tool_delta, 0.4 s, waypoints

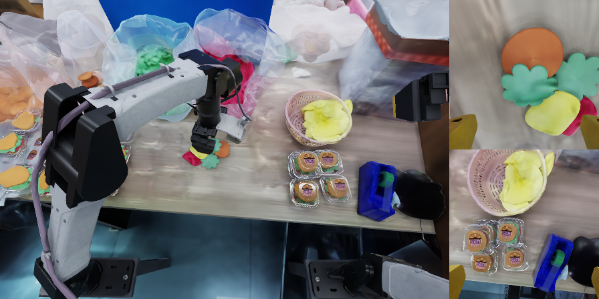R 350 260 217, 0 90 44, 100 -1 2, 94. L -37 507 309, -1 100 -1, -26 -1 -96, 78. Camera 569, 1 89 46, 100 -1 0

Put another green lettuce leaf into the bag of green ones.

R500500500 L504504544500500499501
